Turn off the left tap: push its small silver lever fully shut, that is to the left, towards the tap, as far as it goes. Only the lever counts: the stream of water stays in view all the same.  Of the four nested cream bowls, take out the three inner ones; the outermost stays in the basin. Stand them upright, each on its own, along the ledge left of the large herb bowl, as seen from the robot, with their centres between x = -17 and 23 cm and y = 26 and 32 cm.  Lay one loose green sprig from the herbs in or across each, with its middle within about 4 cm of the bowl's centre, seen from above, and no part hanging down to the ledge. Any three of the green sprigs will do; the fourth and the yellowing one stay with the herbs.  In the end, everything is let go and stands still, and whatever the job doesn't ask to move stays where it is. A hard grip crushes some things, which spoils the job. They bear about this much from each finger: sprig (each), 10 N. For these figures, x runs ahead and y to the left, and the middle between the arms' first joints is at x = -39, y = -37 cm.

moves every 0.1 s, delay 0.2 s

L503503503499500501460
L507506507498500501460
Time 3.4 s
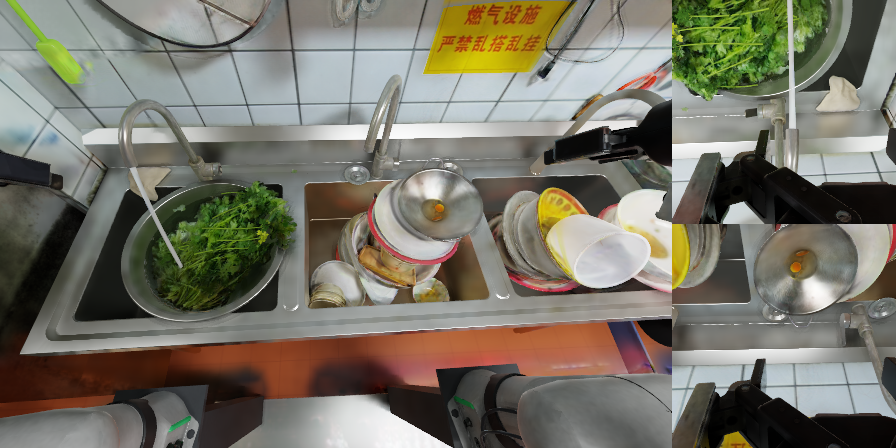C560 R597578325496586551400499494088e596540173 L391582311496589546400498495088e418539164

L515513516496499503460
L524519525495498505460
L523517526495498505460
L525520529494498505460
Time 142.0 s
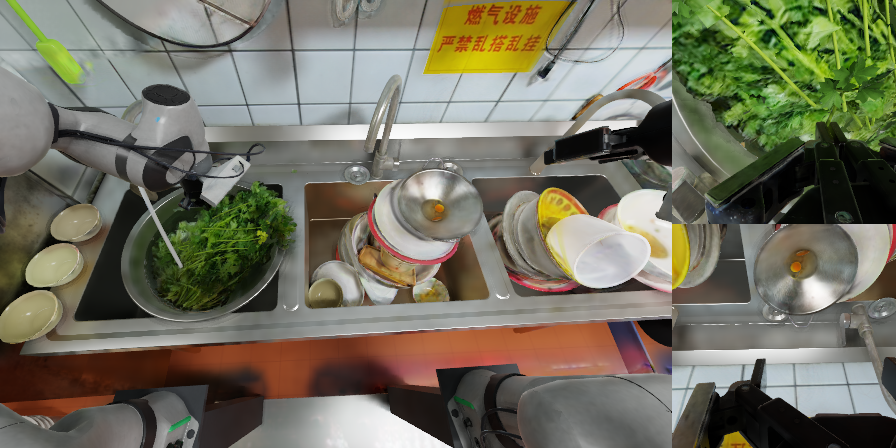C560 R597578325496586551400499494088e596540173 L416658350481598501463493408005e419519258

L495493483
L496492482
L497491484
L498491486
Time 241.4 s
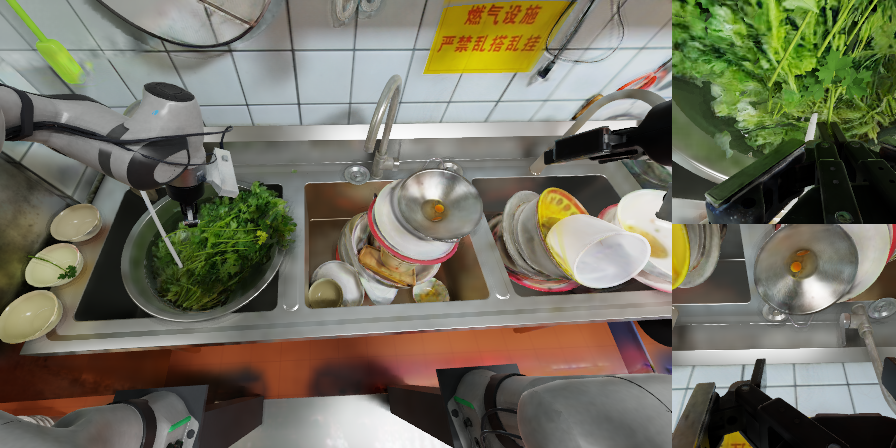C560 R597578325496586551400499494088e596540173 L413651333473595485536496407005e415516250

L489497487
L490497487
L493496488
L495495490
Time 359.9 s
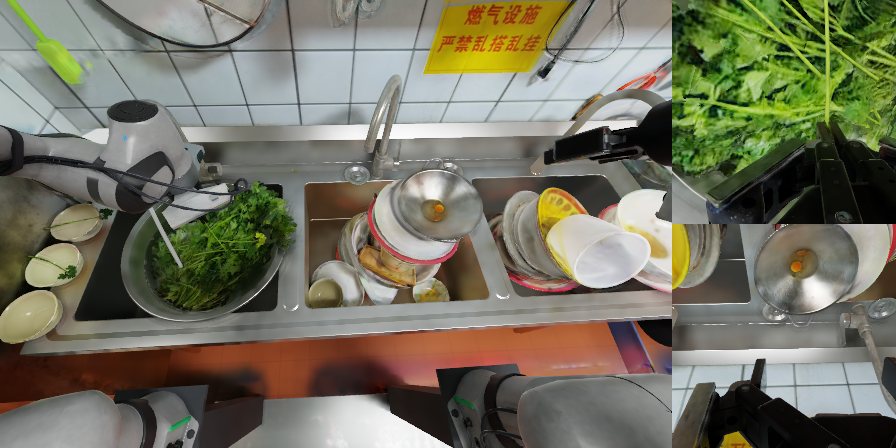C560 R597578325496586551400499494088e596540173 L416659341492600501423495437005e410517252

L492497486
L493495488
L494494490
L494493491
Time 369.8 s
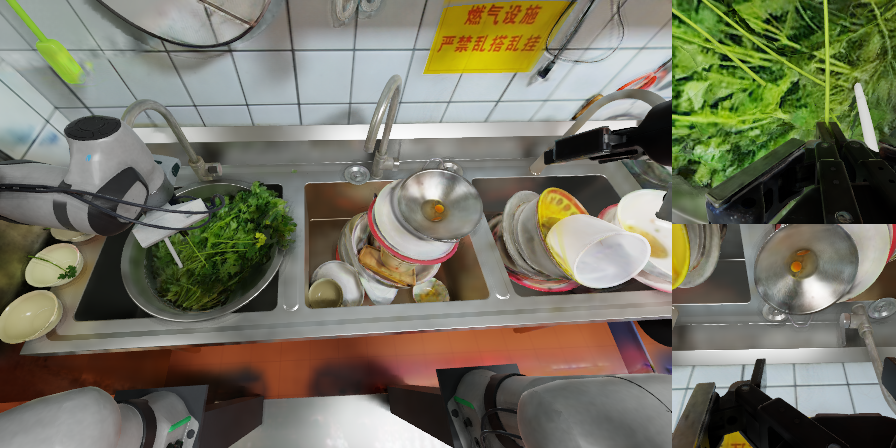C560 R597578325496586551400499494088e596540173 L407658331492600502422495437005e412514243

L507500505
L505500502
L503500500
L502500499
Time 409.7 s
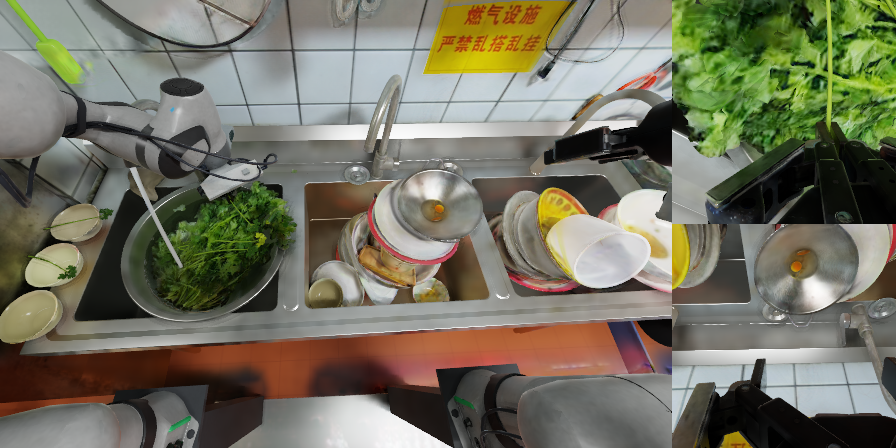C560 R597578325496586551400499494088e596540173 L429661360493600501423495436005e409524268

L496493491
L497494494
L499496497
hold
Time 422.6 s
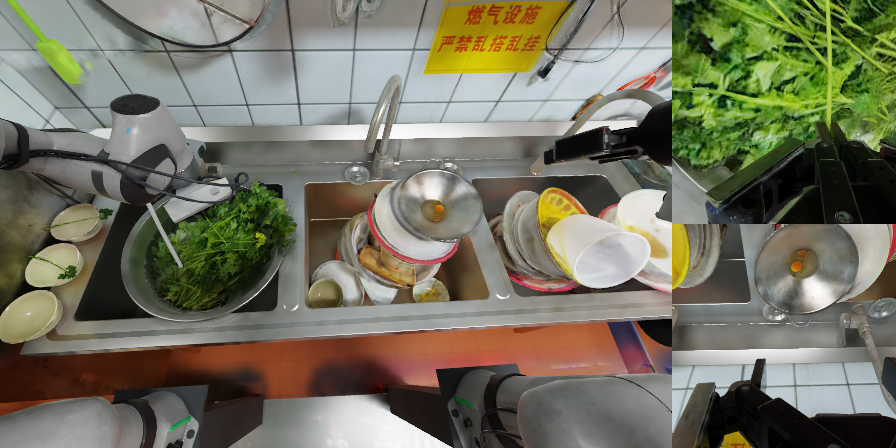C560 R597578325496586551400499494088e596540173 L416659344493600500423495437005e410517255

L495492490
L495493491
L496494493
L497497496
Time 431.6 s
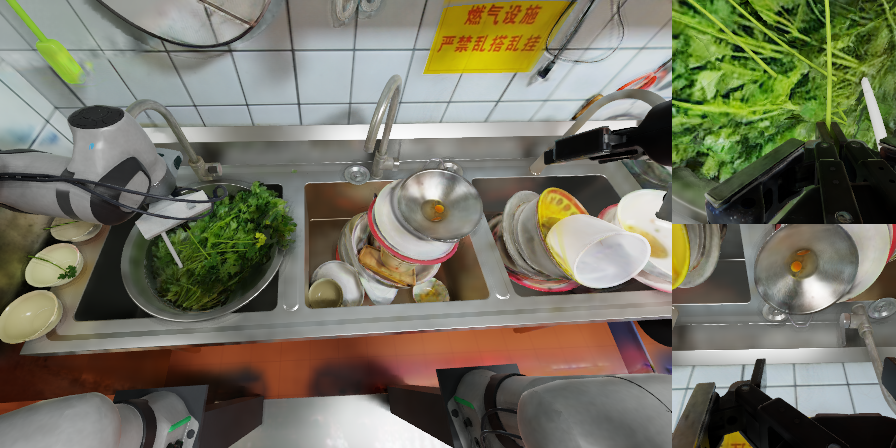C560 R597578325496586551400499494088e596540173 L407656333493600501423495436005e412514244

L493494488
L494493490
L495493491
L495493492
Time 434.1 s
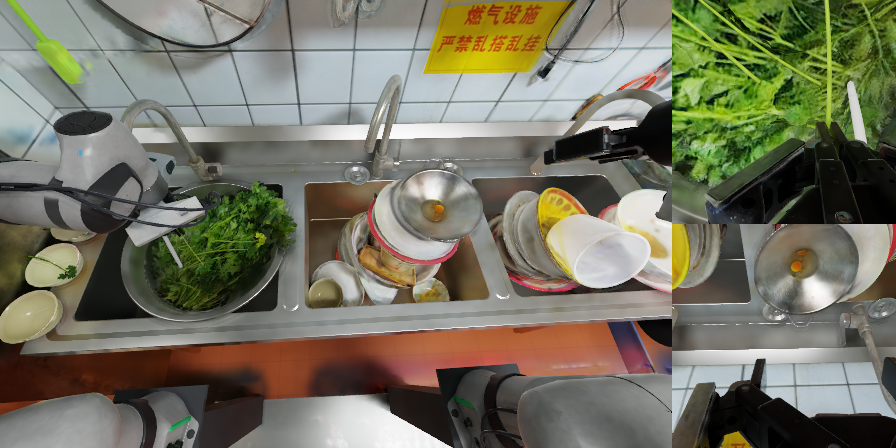C560 R597578325496586551400499494088e596540173 L405655329492600501423495437005e413513240

L496499497
L494499494
L493499492
L492499490
L491499488
L491498486
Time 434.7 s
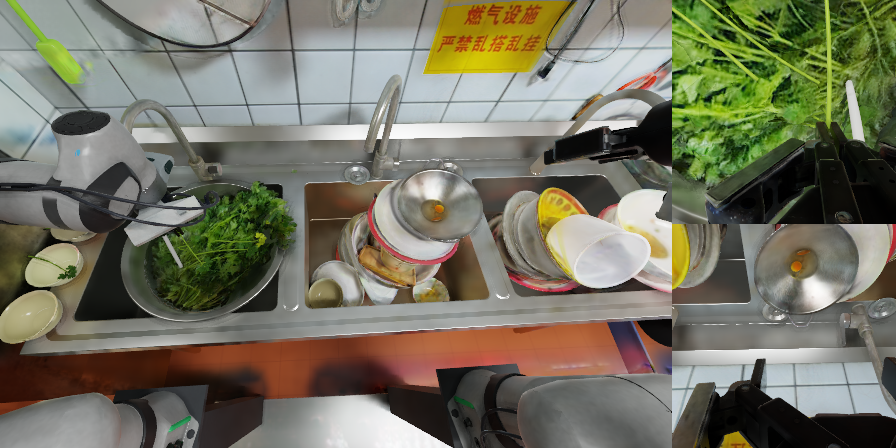C560 R597578325496586551400499494088e596540173 L404655329492600501423495436005e412513240

L492497487
L493496488
L495495490
L496495491
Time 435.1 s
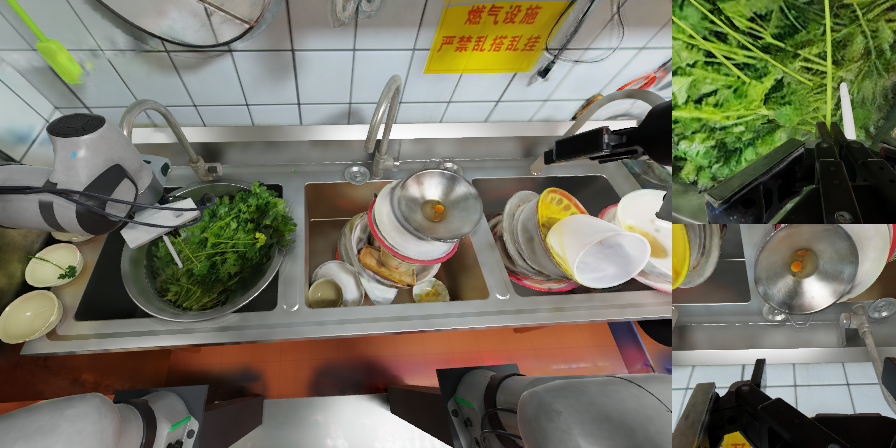C560 R597578325496586551400499494088e596540173 L403656328493600500423495436005e412513240

L496494492
L496494492
L496494492
L496495494
L497497496
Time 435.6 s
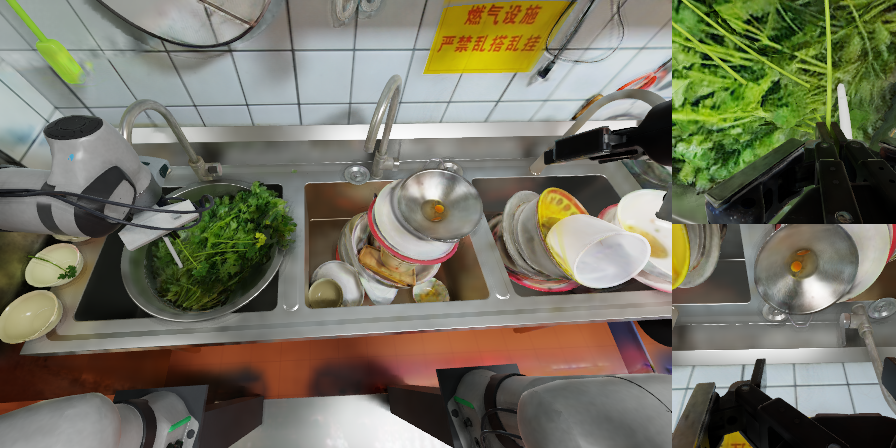C560 R597578325496586551400499494088e596540173 L402656327493600501423495436005e412513239

hold
hold
L502502502
L502502503
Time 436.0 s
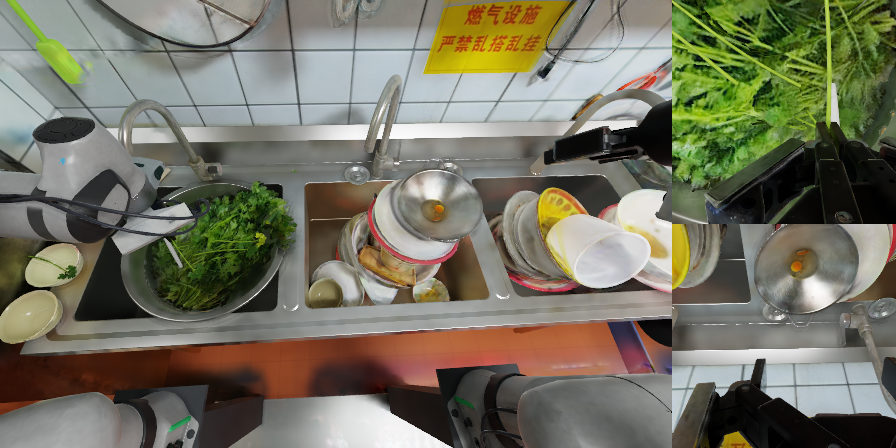C560 R597578325496586551400499494088e596540173 L401654325492600502423495436005e413513236

L502502503
L502502503
L502502503
L502502503
L501502503
L500502503
L500502502
L500502502
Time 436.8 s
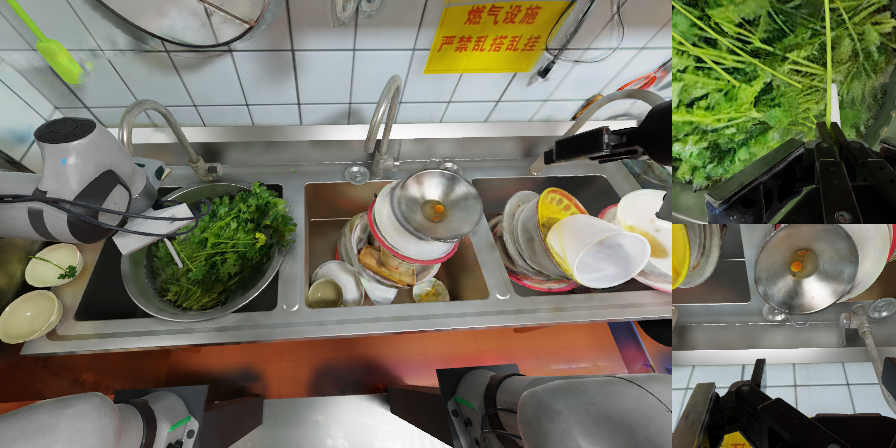C560 R597578325496586551400499494088e596540173 L401654325492600502423495437005e414513236

L500502502
hold
hold
hold
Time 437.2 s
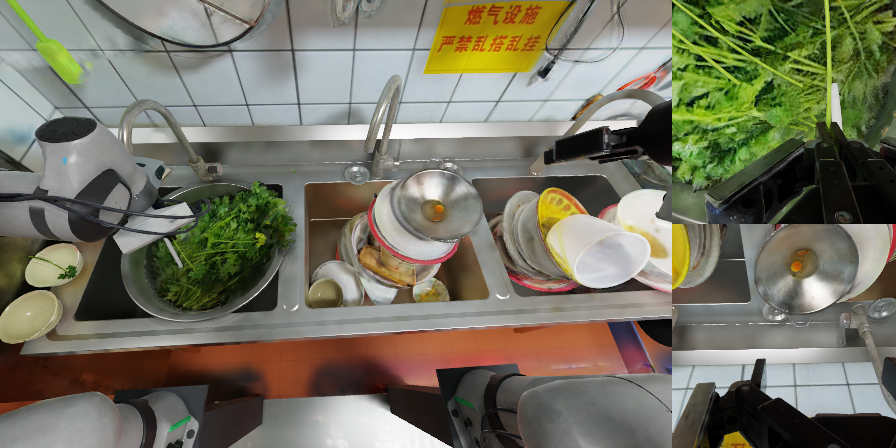C560 R597578325496586551400499494088e596540173 L401655326492600502423495437005e413513237

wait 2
L497499496
L494500494
L492500492
L491500490
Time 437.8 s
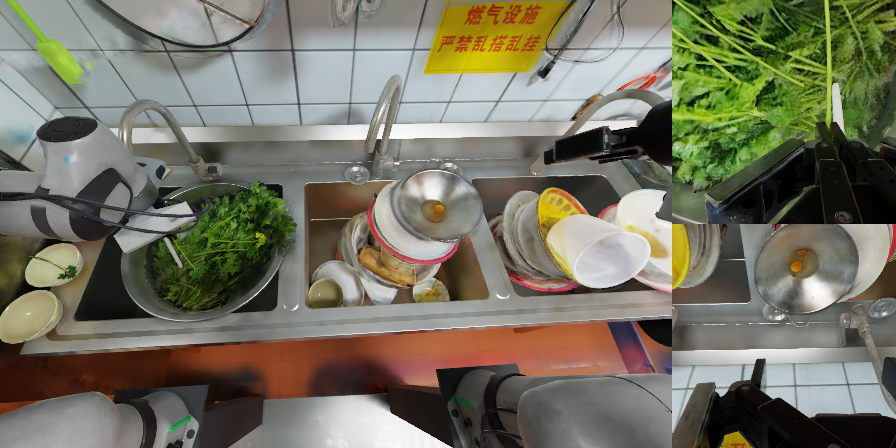C560 R597578325496586551400499494088e596540173 L401655326492600501423495436005e413513237

L491501488
L490501487
L491500488
L493498490
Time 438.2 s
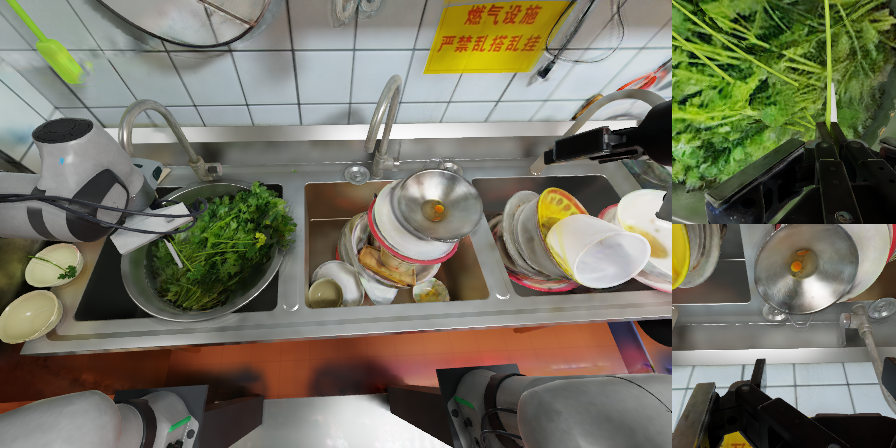C560 R597578325496586551400499494088e596540173 L399656325492600501423495436005e413513237

L495497492
L497497493
L497496493
L497497493
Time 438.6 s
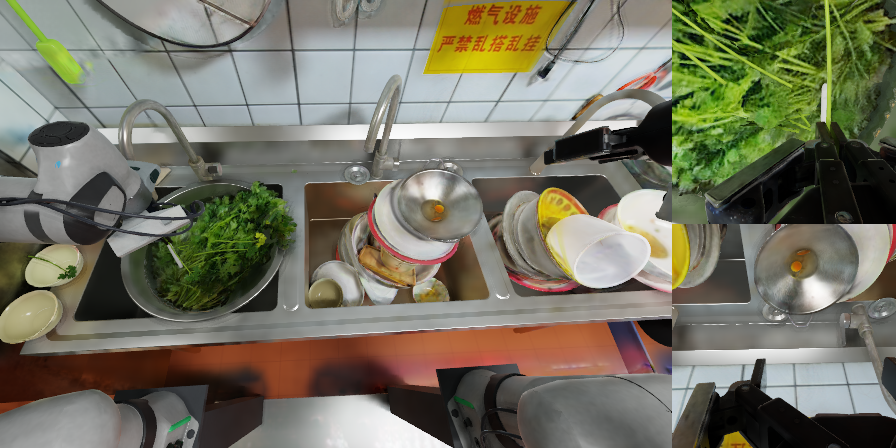C560 R597578325496586551400499494088e596540173 L398656324493600501423495436005e413513237

L497496493
L499496495
L500496497
L502496498
L503498500
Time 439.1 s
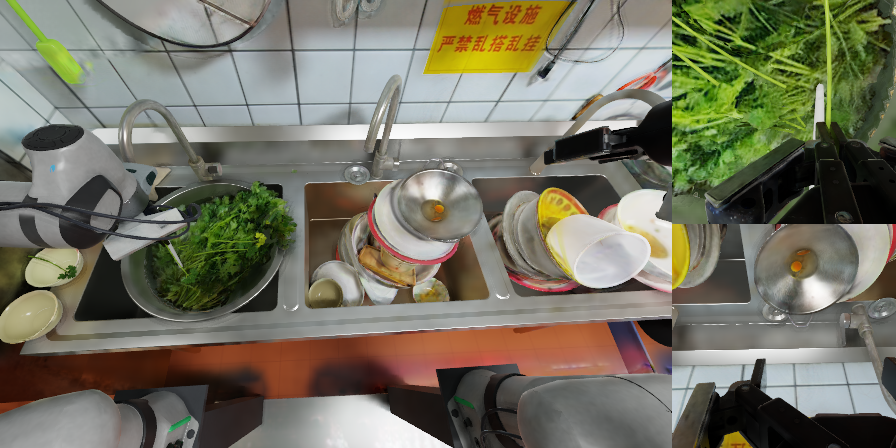C560 R597578325496586551400499494088e596540173 L397656322492600501423495436005e413513236

L502500500
hold
hold
hold
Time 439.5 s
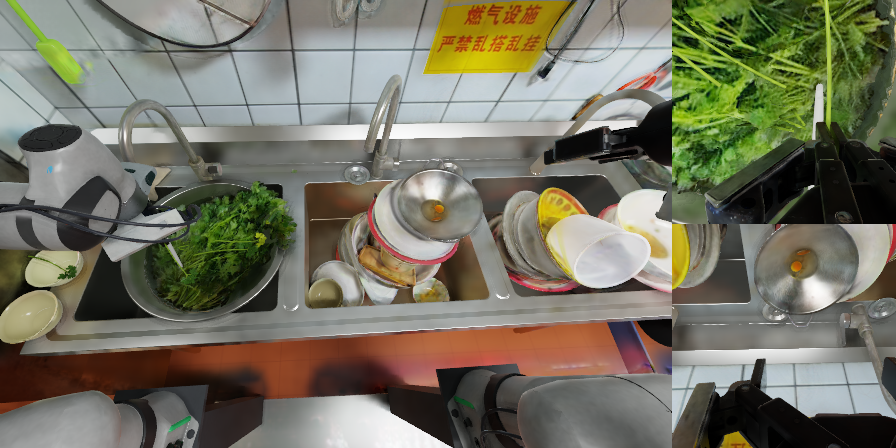C560 R597578325496586551400499494088e596540173 L397655322492600502423495437005e413512234

hold
hold
L500502501
L500502501
L500502501
L500502501
L500502501
L500502501
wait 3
L500499502
L500499502
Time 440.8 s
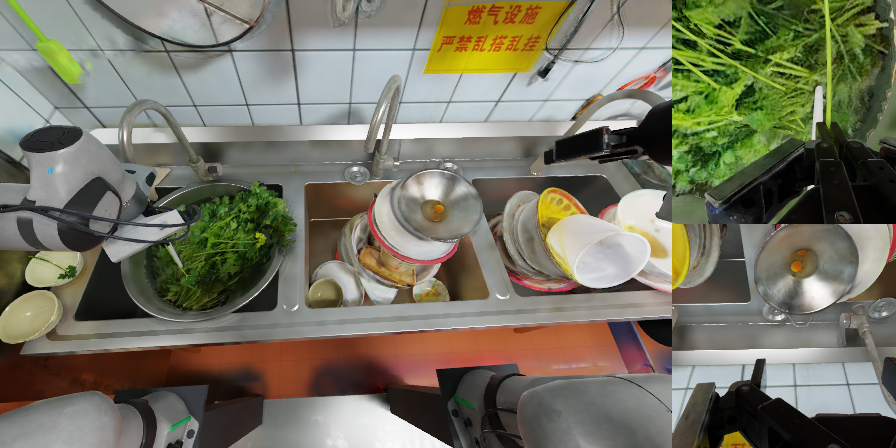C560 R597578325496586551400499494088e596540173 L397656322492600501423495437005e413512234

L500499502
hold
hold
hold
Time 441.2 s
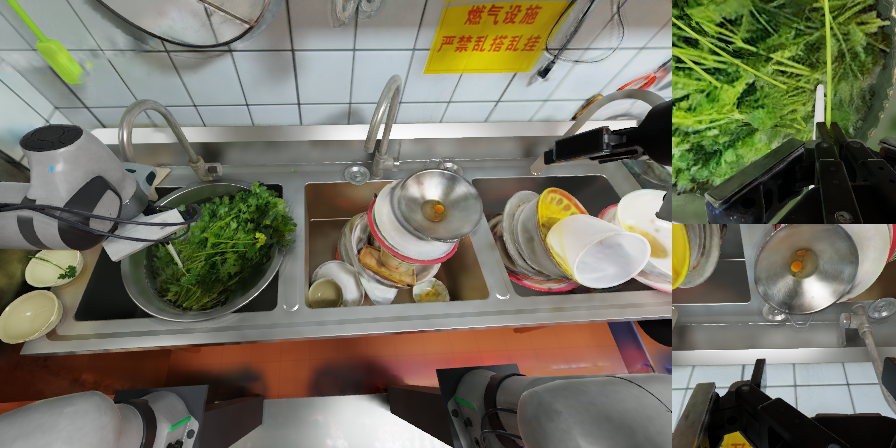C560 R597578325496586551400499494088e596540173 L397655322492600502423495437005e413512235

hold
L496500497
L494501495
L491501494
L490501492
L489502491
L489502490
L490502490
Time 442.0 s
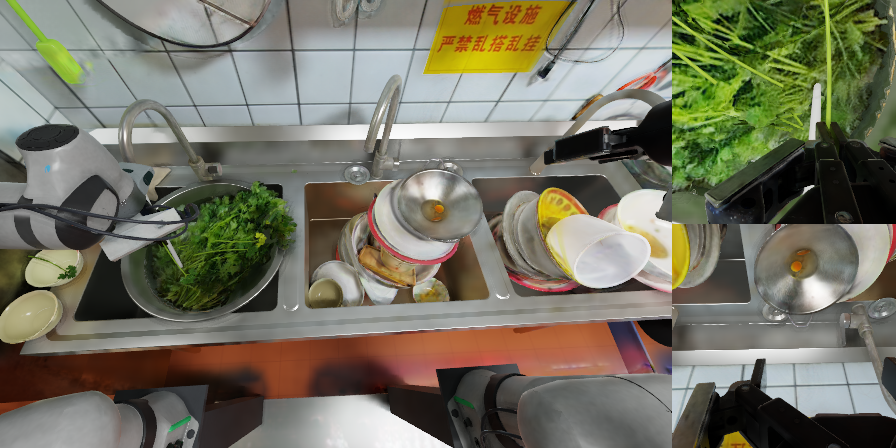C560 R597578325496586551400499494088e596540173 L396656322492600501424495436005e413512235

L492501492
L494500493
L496500494
L496500495
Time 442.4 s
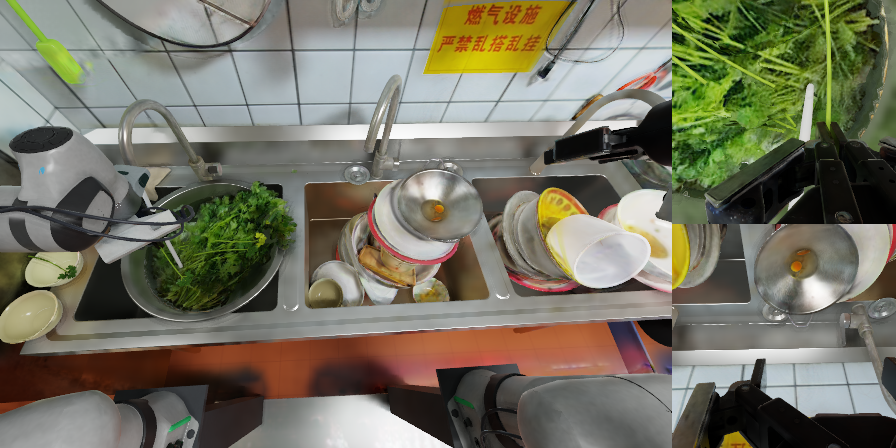C560 R597578325496586551400499494088e596540173 L394656321493600501424495436005e412512235

L496500495
L496500495
L497499495
L498498497
L499497498
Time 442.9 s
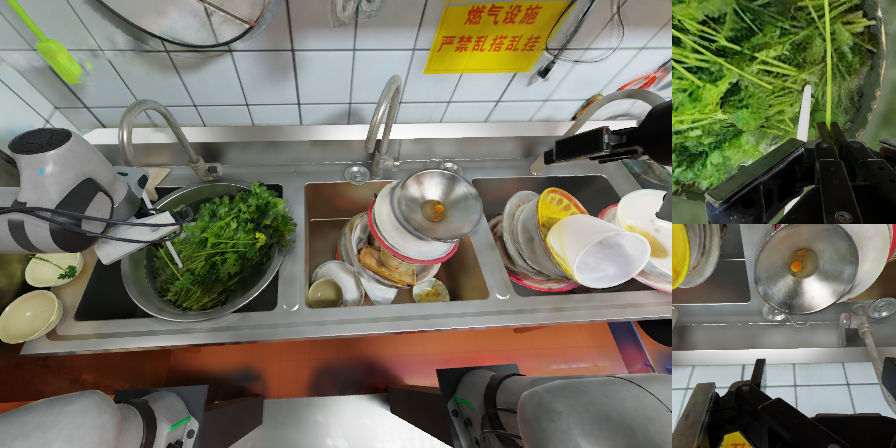C560 R597578325496586551400499494088e596540173 L393657320493600500423494436005e412512235

L499496499
L499496500
L500496500
L500498500
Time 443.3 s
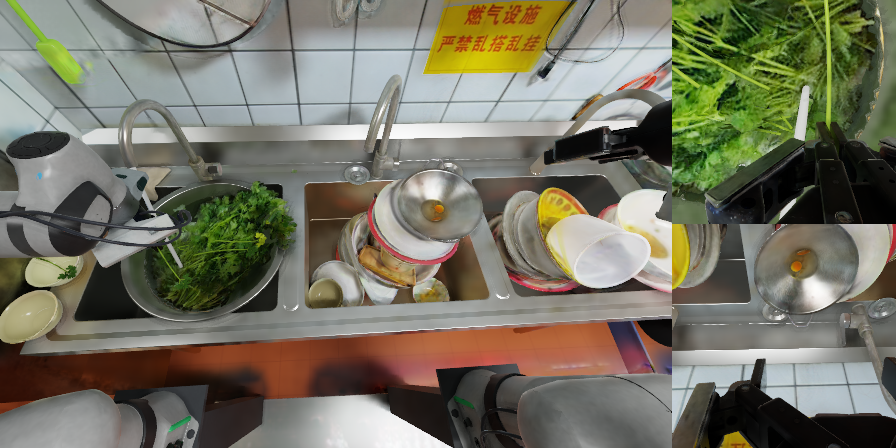C560 R597578325496586551400499494088e596540173 L393657319493600501423495437005e412512234

hold
hold
hold
hold
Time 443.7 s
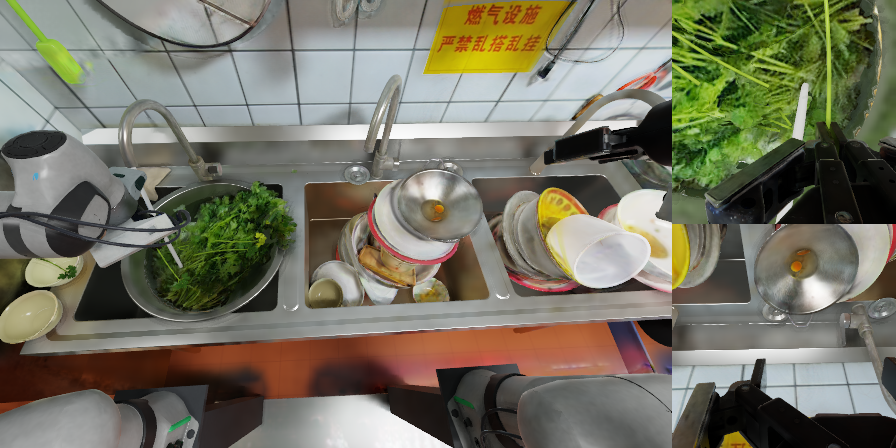C560 R597578325496586551400499494088e596540173 L393656319492600502423495436005e413512233

hold
L497501498
L494501497
L491501495
L489501495
L489501495
L489500495
L490500496
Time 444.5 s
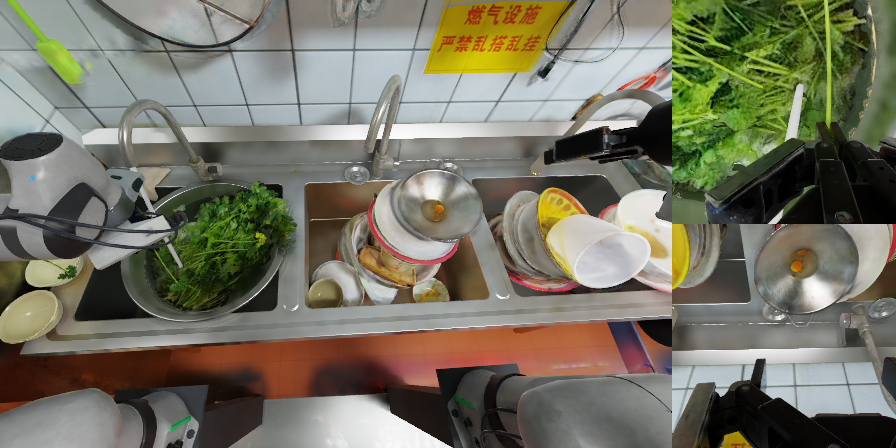C560 R597578325496586551400499494088e596540173 L391656318492600501423495437005e413512233

L493499497
L495499498
L497498499
L497498499
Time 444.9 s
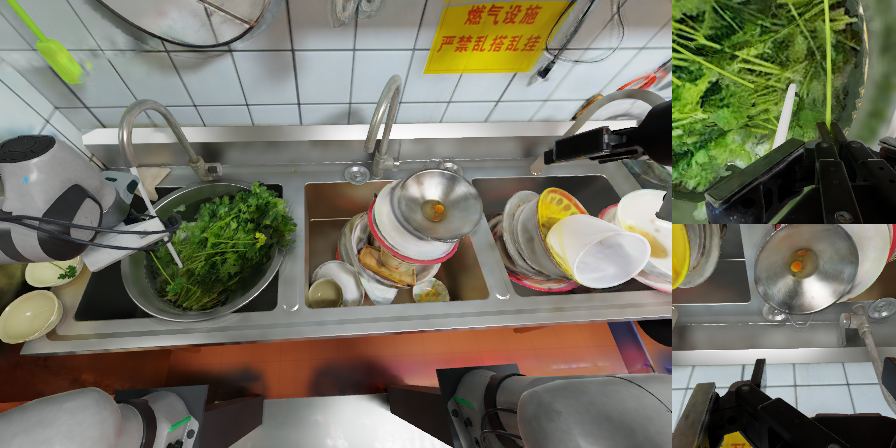C560 R597578325496586551400499494088e596540173 L389657317492600501423495436005e412512233

L497498500
L497499499
L497499499
hold
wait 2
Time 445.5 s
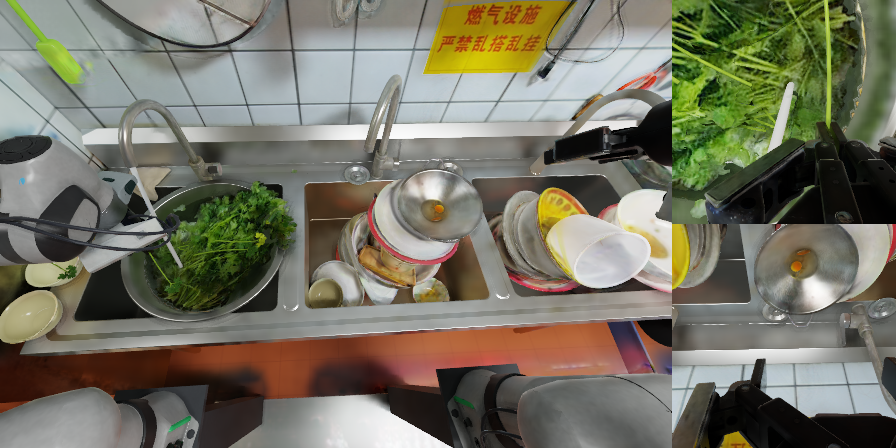C560 R597578325496586551400499494088e596540173 L388656317492600501423495436005e413512232

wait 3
L497500499
L494500498
L492500496
L491500495
